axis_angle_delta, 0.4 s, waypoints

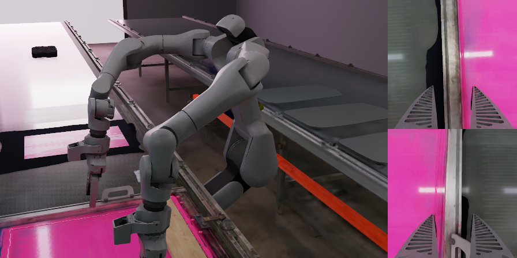R 409 28 56, 17 -1 -99, 1 -100 1, 82. L 340 558 54, 13 -1 -99, -5 -100 0, 82. Base. Camera 535 1480 833, -32 -88 -34, -94 34 0

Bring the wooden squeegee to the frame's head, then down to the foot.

right position: -1.1 -2.9 6.9; rotation: 0.49 -0.85 0.22 1.0; gripper: 8.4
left position: -3.0 -3.8 5.9; rotation: 0.07 0.13 -0.99 16.2; gripper: 8.9
base: 0.0 0.0 0.0
